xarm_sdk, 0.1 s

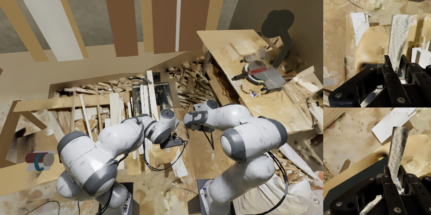R 421 -208 320, 10 16 -98, -86 50 0, 17. L 285 -13 377, -4 0 -100, -15 99 0, 20. Camera -144 38 1461, 54 -2 -84, -4 -100 0
right.set_servo_cartesian([421.4, -208.4, 319.6, -179.9, 11.1, -120.1])
right.set_gripper_position(169)
left.set_servo_cartesian([284.5, -13.0, 377.2, 179.8, -2.0, -171.1])
left.set_gripper_position(190)

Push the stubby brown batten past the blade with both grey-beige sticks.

right.set_servo_cartesian([421.8, -207.2, 320.4, -180.0, 11.0, -120.1])
right.set_gripper_position(0)
left.set_servo_cartesian([308.5, -10.2, 377.1, 179.7, -2.0, -171.2])
left.set_gripper_position(0)
